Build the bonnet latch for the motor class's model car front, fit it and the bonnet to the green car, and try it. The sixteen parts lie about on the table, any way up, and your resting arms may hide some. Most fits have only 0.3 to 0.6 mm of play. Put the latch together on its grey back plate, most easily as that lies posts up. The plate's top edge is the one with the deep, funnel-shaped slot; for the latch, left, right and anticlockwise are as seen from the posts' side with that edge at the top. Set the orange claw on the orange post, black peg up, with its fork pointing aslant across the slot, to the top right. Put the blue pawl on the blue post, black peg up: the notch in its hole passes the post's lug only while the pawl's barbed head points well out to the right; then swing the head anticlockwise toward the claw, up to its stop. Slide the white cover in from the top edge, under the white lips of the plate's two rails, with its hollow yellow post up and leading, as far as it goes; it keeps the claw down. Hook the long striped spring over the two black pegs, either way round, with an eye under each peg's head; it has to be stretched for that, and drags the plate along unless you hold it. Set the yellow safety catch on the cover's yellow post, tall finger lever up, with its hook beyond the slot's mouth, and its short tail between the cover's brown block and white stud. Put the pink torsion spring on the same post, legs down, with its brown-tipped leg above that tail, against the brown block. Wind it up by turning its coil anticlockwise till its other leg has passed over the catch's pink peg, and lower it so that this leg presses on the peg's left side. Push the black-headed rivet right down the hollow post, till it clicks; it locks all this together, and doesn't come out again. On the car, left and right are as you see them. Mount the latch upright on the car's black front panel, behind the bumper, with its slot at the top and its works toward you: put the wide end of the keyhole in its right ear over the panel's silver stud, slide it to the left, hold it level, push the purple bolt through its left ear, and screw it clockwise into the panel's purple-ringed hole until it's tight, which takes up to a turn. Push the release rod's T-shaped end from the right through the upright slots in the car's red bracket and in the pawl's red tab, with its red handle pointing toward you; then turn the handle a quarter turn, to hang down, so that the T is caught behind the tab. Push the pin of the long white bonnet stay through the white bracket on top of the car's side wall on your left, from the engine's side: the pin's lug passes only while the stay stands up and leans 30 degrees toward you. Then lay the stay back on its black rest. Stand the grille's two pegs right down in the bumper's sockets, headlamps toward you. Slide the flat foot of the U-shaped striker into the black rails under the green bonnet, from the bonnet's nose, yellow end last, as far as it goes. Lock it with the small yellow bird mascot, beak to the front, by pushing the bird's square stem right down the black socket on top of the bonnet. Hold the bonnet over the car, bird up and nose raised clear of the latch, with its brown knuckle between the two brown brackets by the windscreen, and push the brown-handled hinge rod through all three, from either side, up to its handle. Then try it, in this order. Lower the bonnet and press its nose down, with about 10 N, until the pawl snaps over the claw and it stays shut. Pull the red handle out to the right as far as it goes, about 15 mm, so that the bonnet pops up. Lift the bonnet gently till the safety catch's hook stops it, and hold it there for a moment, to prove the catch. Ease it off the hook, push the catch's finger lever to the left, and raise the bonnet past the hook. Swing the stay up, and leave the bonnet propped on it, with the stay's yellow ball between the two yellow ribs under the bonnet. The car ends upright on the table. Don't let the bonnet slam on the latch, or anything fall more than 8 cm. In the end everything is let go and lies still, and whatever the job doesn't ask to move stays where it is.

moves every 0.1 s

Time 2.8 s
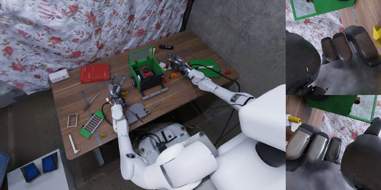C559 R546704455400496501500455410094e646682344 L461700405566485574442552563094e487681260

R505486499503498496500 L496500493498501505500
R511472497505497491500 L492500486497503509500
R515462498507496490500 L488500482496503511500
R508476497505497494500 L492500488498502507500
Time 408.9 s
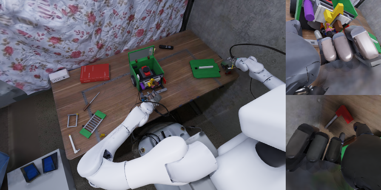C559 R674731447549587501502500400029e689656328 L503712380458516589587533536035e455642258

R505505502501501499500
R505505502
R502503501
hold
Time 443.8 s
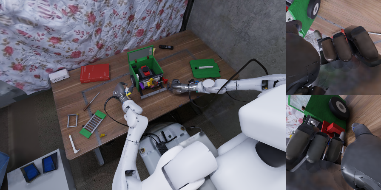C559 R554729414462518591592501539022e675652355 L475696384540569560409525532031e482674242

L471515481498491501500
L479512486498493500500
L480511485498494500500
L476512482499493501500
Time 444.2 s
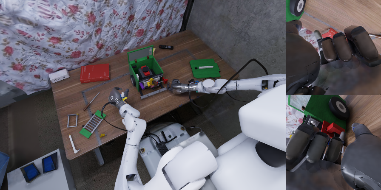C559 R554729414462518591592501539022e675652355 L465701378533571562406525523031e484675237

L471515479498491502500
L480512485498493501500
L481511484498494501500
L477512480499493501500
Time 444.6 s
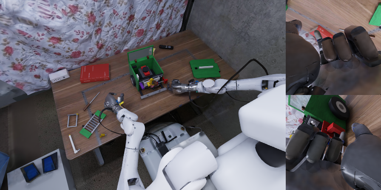C559 R554729414462518591592501539022e675652355 L456705371526573564404523513031e486675233

L473515476498491502500
L481511483498494501500
L482510483498494501500
L477511479498493502500
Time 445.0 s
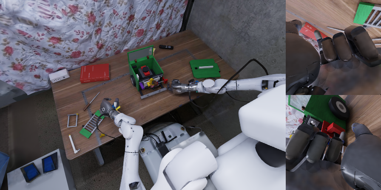C559 R554729414462518591592501539022e675652355 L449708365519574564402521504031e489675230

L474515474497492502500
L481511481498494501500
L482509481498494501500
L479510477498493502500
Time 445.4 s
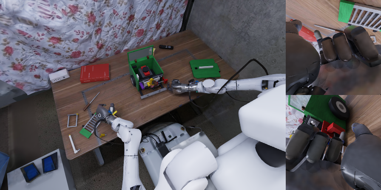C559 R554729414462518591592501539022e675652355 L439713355510577563402518493031e491675227

L475513473497492503500
L483510481498494501500
L483508481498494501500
L479509476497493503500
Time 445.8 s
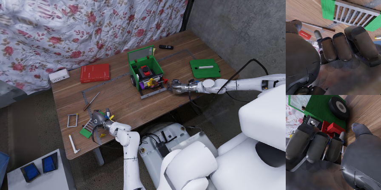C559 R554729414462518591592501539022e675652355 L431716347502579562402515484031e494675224

L476512471496492503500
L484510479498494501500
L484508478498494502500
L480508474497493503500
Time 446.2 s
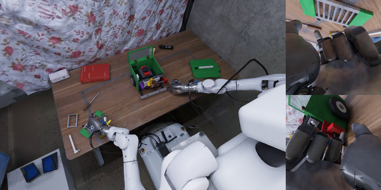C559 R554729414462518591592501539022e675652355 L423720338493581559404510475031e496675222

L477510471496492503500
L484508479497495502500
L485507478497495502500
L481507473497493503500
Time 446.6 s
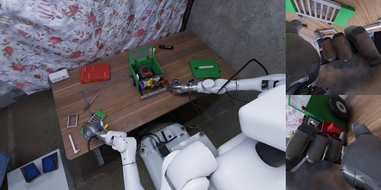C559 R554729414462518591592501539022e675652355 L416722329485583554406505467031e497675221

L478509469496492504500
L485507478497494502500
L486506477497494502500
L482506473496493504500
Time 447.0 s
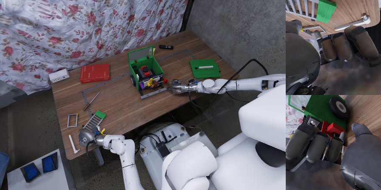C559 R554729414462518591592501539022e675652355 L409724319477584549409499458031e499676220

L479508468495492504500e500498497
L485506478497495502500e499498497
L484505478497495503500
L481505473496493504500
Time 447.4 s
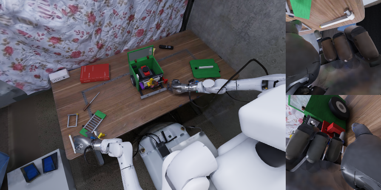C559 R554729414462518591592501539022e675652355 L402726309469585542413492451031e499676220

L480506470495492504500
L485504479496495503500
L485505487497496503500
L483507490497495503500
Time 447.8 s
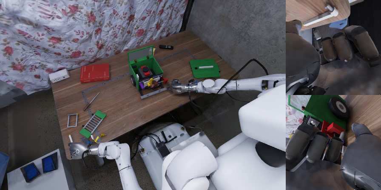C559 R554729414462518591592501539022e675652355 L395728300461585535418485444031e499676221

L485507493498496503500
L489507495498497502500
L492506496498497501500
L494504498
